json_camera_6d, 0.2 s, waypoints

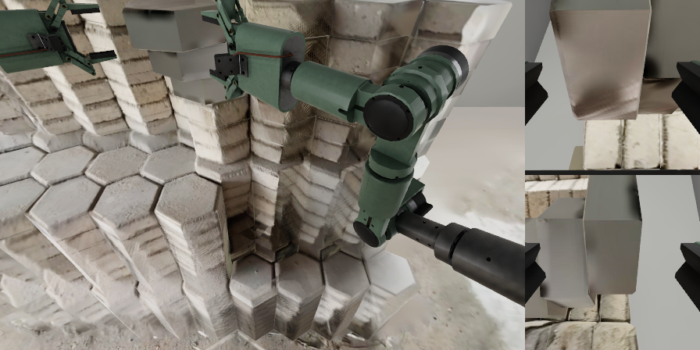R -90 -225 433, -66 -50 56, 0 -75 -67, 75. L -326 -301 527, 86 -33 38, -1 75 66, 74. Base. Head -4 42. Camera 1548, 0 -75 -66
{"right": {"position": [-0.090, -0.225, 0.433], "rotation": [-0.752, 0.440, -0.490, -0.002, -0.746, -0.666], "gripper": 0.075}, "left": {"position": [-0.326, -0.301, 0.527], "rotation": [0.507, 0.574, -0.643, -0.007, 0.748, 0.663], "gripper": 0.074}, "base": [0.000, 0.000, 0.000], "head": [-0.070, 0.733]}

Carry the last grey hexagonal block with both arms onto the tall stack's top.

{"done": true}
